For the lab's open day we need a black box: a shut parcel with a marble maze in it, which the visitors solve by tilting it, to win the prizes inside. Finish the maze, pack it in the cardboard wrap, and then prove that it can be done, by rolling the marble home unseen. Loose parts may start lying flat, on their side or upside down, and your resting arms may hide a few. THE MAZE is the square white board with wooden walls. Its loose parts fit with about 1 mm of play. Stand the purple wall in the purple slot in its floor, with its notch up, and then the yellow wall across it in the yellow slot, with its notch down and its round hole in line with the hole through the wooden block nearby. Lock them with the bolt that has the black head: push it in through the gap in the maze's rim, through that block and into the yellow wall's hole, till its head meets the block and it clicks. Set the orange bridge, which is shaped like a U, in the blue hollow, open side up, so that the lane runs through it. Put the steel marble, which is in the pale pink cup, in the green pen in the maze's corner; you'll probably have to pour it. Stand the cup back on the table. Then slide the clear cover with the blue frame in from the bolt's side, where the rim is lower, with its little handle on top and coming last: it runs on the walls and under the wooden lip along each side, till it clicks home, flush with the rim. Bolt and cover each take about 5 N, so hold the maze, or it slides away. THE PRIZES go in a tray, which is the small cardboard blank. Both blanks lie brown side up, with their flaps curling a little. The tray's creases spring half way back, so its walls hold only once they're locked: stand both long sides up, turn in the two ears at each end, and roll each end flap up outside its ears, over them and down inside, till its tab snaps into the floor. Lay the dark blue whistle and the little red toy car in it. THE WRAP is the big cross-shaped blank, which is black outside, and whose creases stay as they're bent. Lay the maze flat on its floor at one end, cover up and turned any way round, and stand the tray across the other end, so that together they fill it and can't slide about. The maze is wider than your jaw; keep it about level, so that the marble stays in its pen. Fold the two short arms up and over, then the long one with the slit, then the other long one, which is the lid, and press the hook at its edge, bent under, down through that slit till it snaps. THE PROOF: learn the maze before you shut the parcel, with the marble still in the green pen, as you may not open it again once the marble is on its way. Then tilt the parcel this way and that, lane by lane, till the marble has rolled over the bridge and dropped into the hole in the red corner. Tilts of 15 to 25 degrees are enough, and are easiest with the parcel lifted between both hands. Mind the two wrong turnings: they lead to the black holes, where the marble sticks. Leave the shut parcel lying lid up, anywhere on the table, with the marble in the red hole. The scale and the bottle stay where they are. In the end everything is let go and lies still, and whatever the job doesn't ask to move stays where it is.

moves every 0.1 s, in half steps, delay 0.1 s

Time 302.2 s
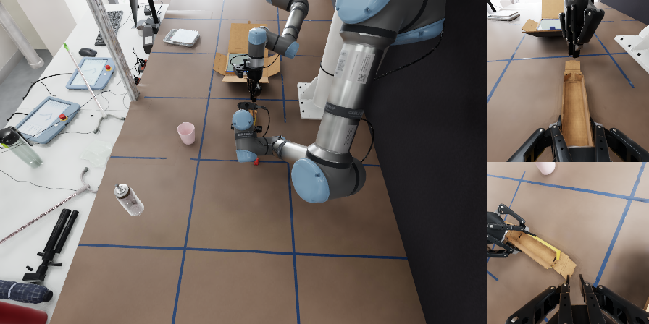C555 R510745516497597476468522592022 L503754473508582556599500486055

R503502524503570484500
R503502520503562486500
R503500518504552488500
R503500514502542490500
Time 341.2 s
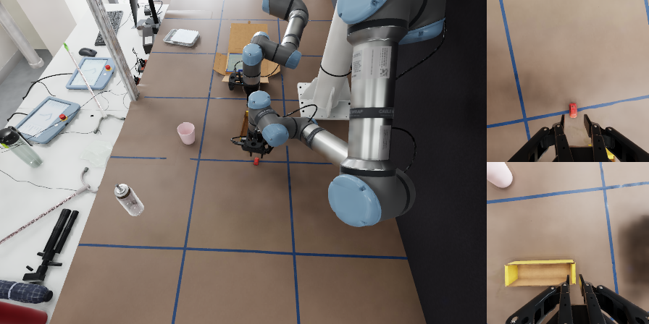C555 R507742497501600505515495599023 L512744427500600500403500523044

L500526498502494500500
L502524498
L502522498500494500500
L502520498
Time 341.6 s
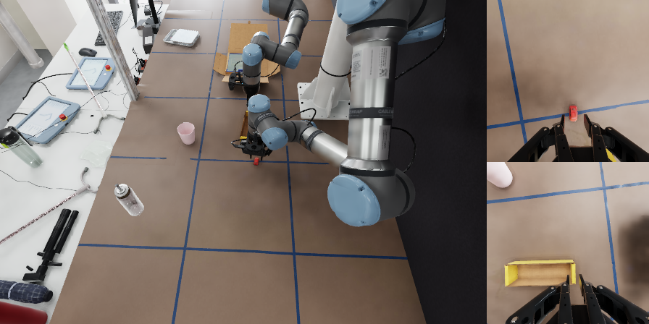C555 R507742497501600505515495599023 L512747426500600500402500521044

L502518498
L500516500
L500516500
L500514502
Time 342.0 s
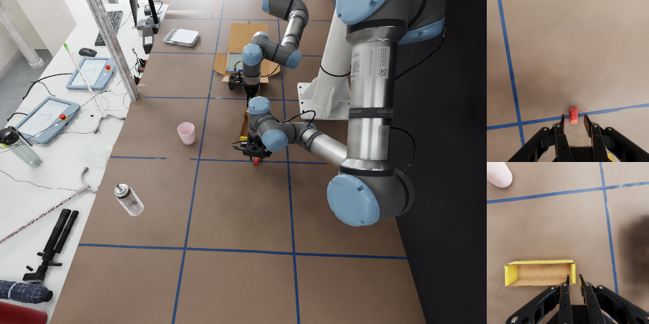C555 R507742497501600505515495599023 L512749426500600500402500519044

L502514502
L502512502
L502512502
L502512502
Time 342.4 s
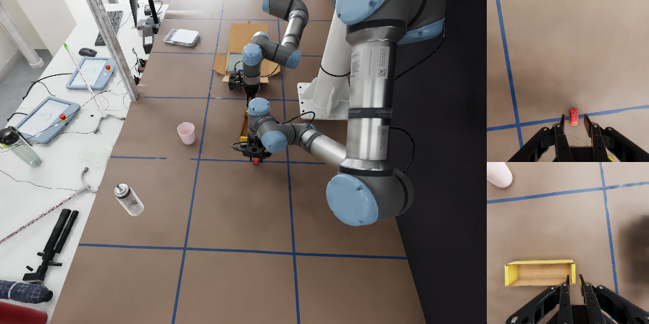C555 R507742497501600505515495599023 L512750426500600500402500519044

L502510502
L502510502
L502510502
L500512502
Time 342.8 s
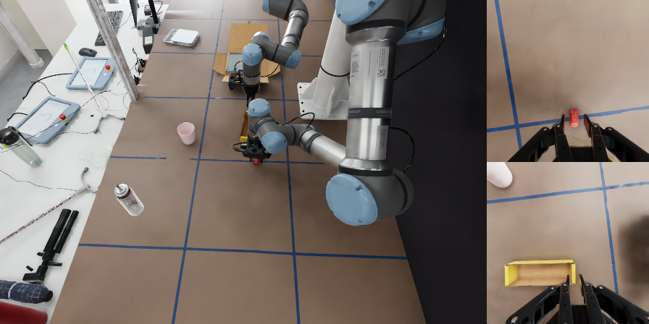C555 R507742497501600505515495599023 L512751426500600500402500519044

L500512502
L500512502
L502510502
L502508502
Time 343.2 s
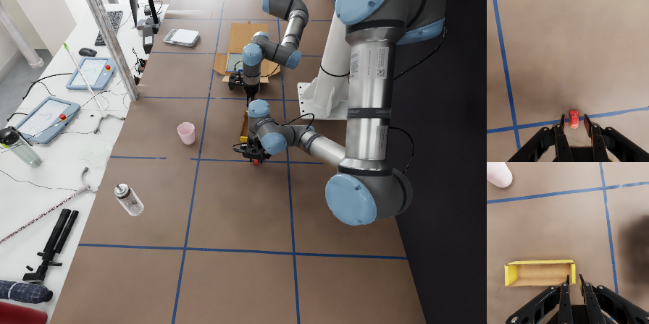C555 R507742497501600505515495599023 L512752426500600500402500519044

L502506502
L502504502
L502504502
L502504502
L500502502
hold
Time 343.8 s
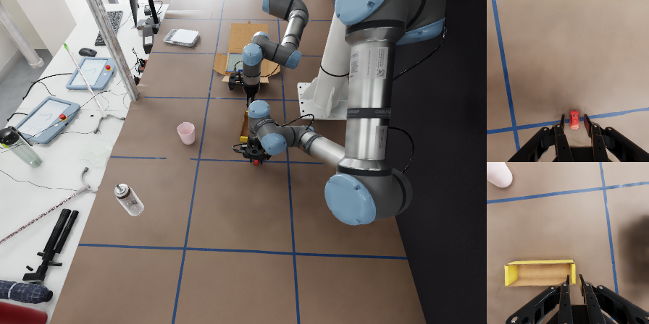C555 R507742497501600505515495599023 L512753426500600500402500519044

hold
hold
L500500500500500500460
L500500500500498500460
L500500500500498500460
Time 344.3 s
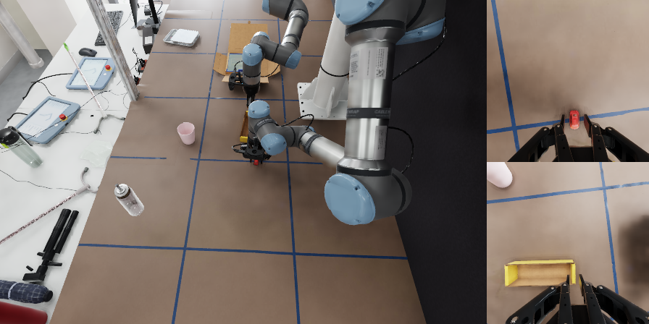C555 R507742497501600505515495599023 L512753426500600500402500519044

hold
L500500500500500500466
L500500500500500500480
L500500500500500500480
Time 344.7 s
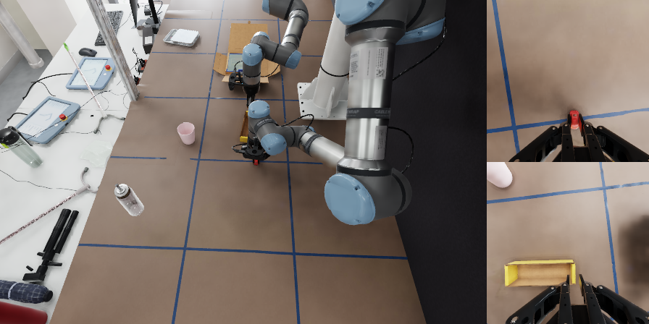C555 R507742497501600505515495599023 L512753426500600500402500518020

L500500500500500500480
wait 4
L500488500
L500476500
L500464500
L500454498
L500450498
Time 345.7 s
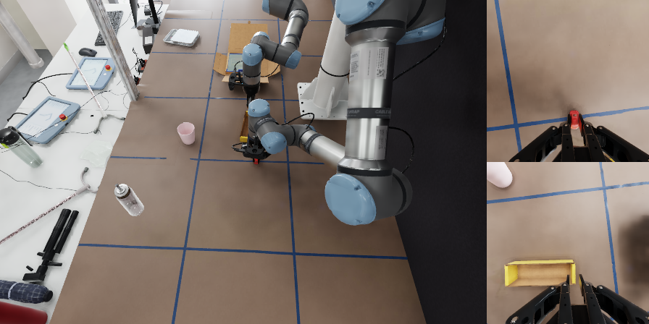C555 R507742497501600505515495599023 L512751427500600500402500518020

L500460498
L500460498
L500460498
L500456498
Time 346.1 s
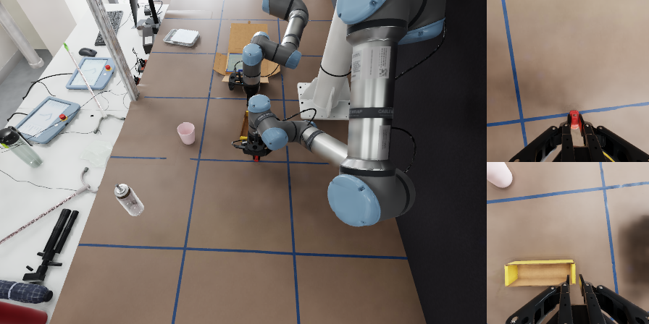C555 R507742497501600505515495599023 L512746427500600500402500518020

L500452498
L500450498
L500460498
L500472498
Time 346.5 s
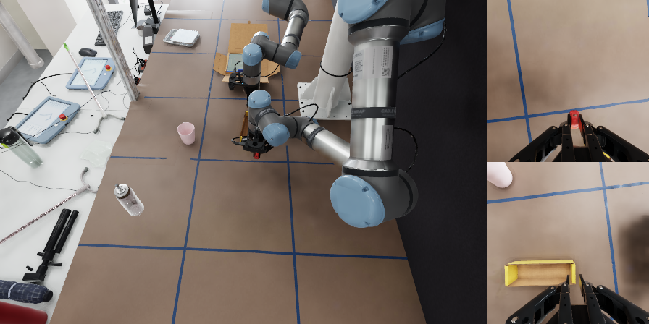C555 R507742497501600505515495599023 L512741426500600500402500518020

L500482498
L500490498
L498496498
L498498500
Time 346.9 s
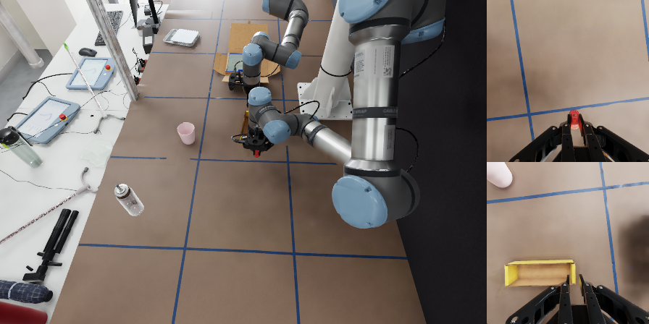C555 R507742497501600505515495599023 L512738426500600500402500518020

L500502500
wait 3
R473492525502502500500
R406466590502506502500
R321426681502514502500
R331428671502514502500
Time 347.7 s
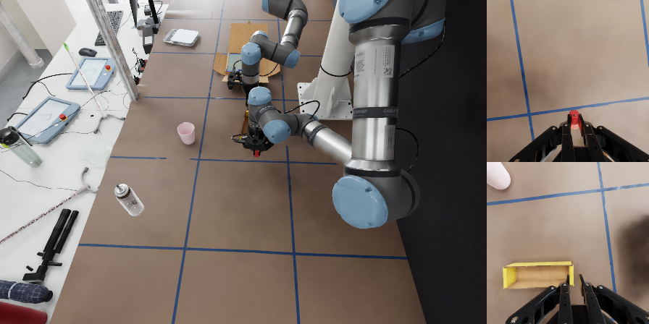C555 R504741501501600506516494599023 L512738426500600500402500518020

R367442638500512500500
R340412689500516500500
R380430649500512500500
R343390715498518502500
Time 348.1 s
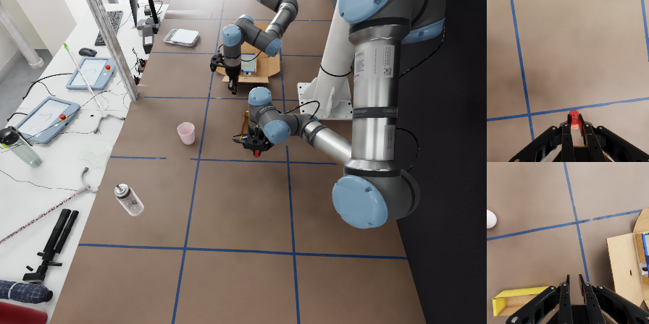C555 R485732521501600506521494597023 L512738426500600500402500518020

R379410671498514502500
R372392699496516502500
R393400676496516502500
R421424635496512500500
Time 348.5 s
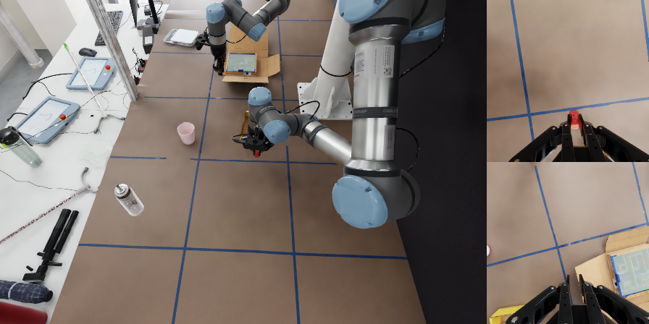C555 R470723540501600505527495596023 L512738426500600500402500518020

R450448590498508500500
R472470551
R487484527
R493490514
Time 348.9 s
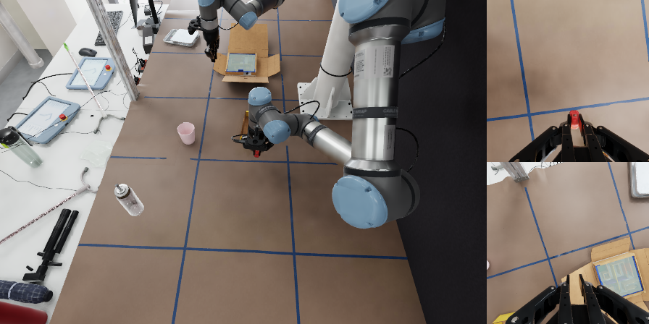C555 R461714556501600504531496595023 L512738426500600500402500518020

R496494508
R496496504
hold
hold
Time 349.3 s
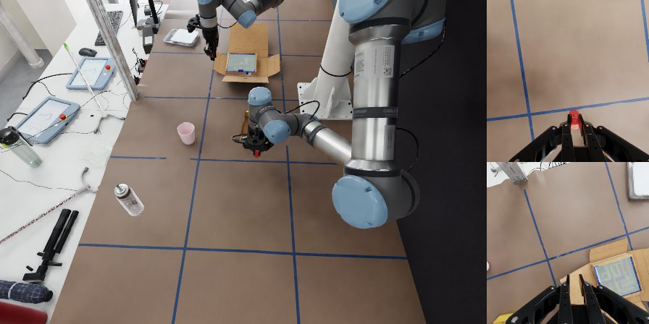C555 R460713557501600504532496595023 L512738426500600500402500518020

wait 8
R498506512
R490522550500504500500
R481546613500510500500
R472570689500516500500
R467586766500522502500
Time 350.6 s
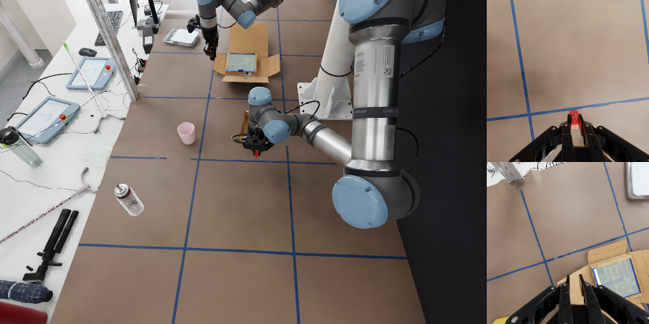C555 R459716562501600504533496594023 L512738426500600500402500518020

R475570727500518502500
R485576777500522502500
R492552708500518500500
R507558766498522500500
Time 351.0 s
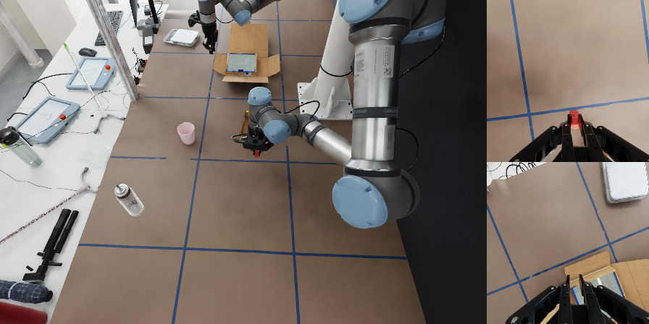C555 R456725591501600504540496591023 L512738426500600500402500518020

R510542706498518500500
R529548767498522500500
R526534707498518500500
R551536762498522502500
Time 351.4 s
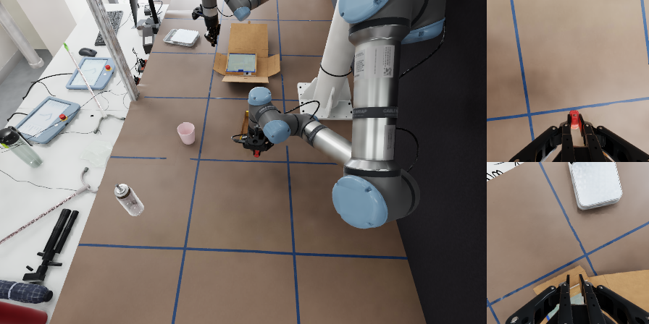C555 R457732618501600503548496588023 L512738426500600500402500518020

R544526700498518502500
R570526747498522502500
R595522772496524502500
R583516723498520502500
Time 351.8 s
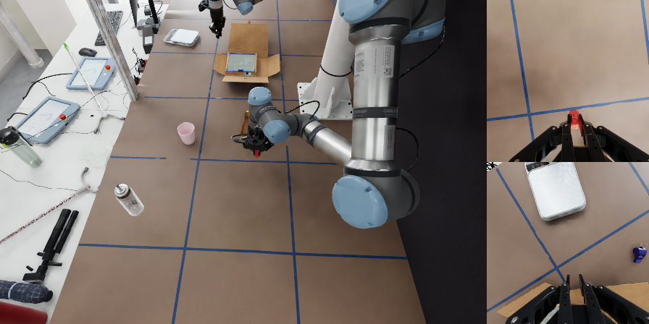C555 R461735642501600503554497584023 L512738426500600500402500518020

R602510732496522502500
R609504716496520502500
R610500696496520500500
R594498656496516500500
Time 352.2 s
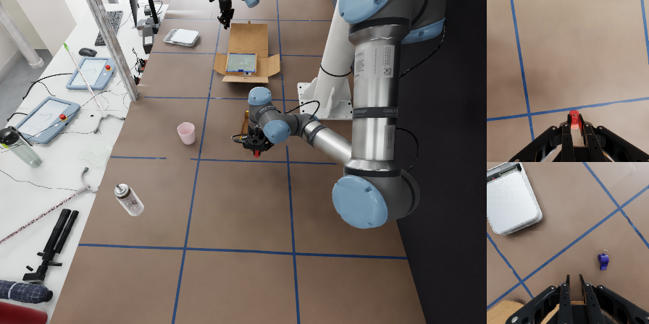C555 R474738674500600501562499578023 L512738426500600500402500518020

R568498605498512500500
R543498562498506500500
R523498533
R511496518
